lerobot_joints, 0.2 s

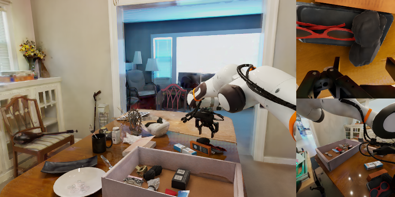R joints -41 61 -26 -59 23 122 39, 442 -666 70, 0 -9 -100, 97 -23 2, 77. Camera 197 548 539, 47 -86 -19, -88 -48 -1
{"j1.pos": -40.5, "j2.pos": 61.4, "j3.pos": -26.1, "j4.pos": -59.0, "j5.pos": 22.5, "j6.pos": 121.6, "j7.pos": 39.1, "grip.pos": 88}

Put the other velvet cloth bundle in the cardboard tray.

{"j1.pos": -41.7, "j2.pos": 64.8, "j3.pos": -25.2, "j4.pos": -55.9, "j5.pos": 23.5, "j6.pos": 124.1, "j7.pos": 39.3, "grip.pos": 87}
